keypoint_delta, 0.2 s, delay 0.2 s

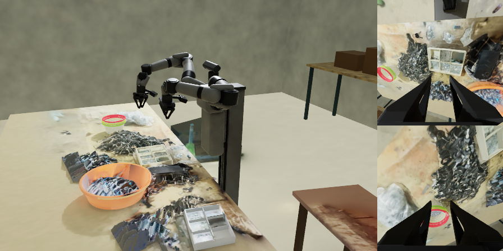R -311 623 2067, -6 99 -12, -32 -13 -94, 39. L -120 569 1721, -7 97 22, 33 23 -92, 39. Base. Camera 834, 0 34 94, 100 0 0

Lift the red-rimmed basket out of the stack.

R500500500502501504499500495 L500500500502501496499499504 B517490500
